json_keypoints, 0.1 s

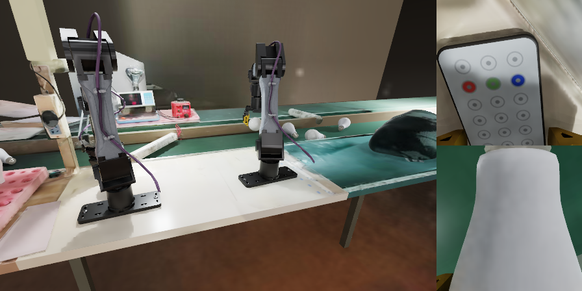R 351 -375 81, -2 1 -100, -58 -82 1, 66. L 231 280 13, -1 0 -100, 72 -69 -1, 44. Camera -526 150 366, 87 -33 -37, -35 -94 0
{"right": {"points": [354.2, -375.9, 201.4, 376.1, -339.8, 81.1, 326.4, -410.2, 81.7]}, "left": {"points": [233.0, 280.2, 133.1, 254.4, 257.8, 12.8, 208.2, 302.3, 13.4]}}

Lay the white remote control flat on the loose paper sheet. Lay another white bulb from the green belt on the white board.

{"right": {"points": [337.0, -348.0, 246.2, 356.3, -312.8, 126.0, 314.5, -382.6, 126.4]}, "left": {"points": [232.0, 279.3, 163.9, 252.3, 257.9, 43.8, 210.0, 300.0, 44.0]}}
